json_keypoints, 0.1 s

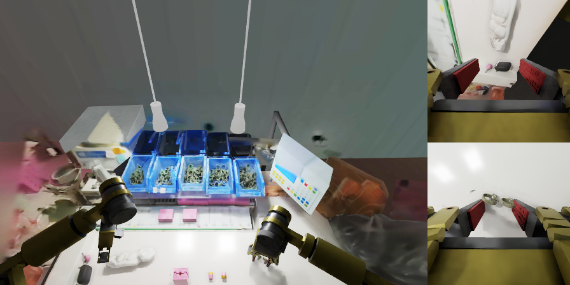R 362 -185 16, 0 0 -100, -35 -94 0, 48. L 357 395 135, -9 35 -93, -97 -26 -1, 69. Base. Camera 59 2 905, 75 0 -66, 0 -100 0
{"right": {"points": [361.5, -185.6, 135.8, 373.5, -153.2, 15.9, 349.7, -217.3, 15.7]}, "left": {"points": [367.7, 352.3, 246.7, 314.1, 383.4, 134.8, 399.6, 406.4, 135.3]}, "base": [0.0, 0.0, 0.000]}

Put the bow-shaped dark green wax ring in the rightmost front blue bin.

{"right": {"points": [362.1, -185.7, 135.9, 372.5, -157.2, 15.9, 351.5, -213.5, 15.8]}, "left": {"points": [367.5, 352.3, 246.6, 313.9, 383.3, 134.7, 399.6, 406.4, 135.2]}}
